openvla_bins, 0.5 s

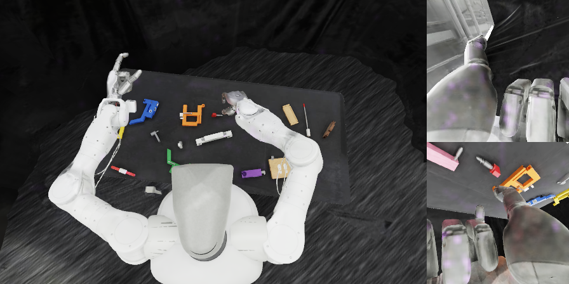R 54 -172 1289, -29 20 94, -6 97 -22, 32, tips -46 -76 199, -44 -117 200, -24 -78 98, -3 -82 92, 18 -87 80. L -307 -298 1042, 79 -61 2, -56 -72 42, 95, tips -58 42 199, -60 154 197, -25 75 101, -5 78 96, 15 80 86. Camera 1288, -1 -30 -96

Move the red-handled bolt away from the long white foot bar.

113 134 139 124 139 116 83 128 128 128 128 128 128 128 128 128 128 128 128 128 128 128 128 128 128 128 128 128 255 128 128 128 128 128 128 128 128 128 128 128 128 128 128 128
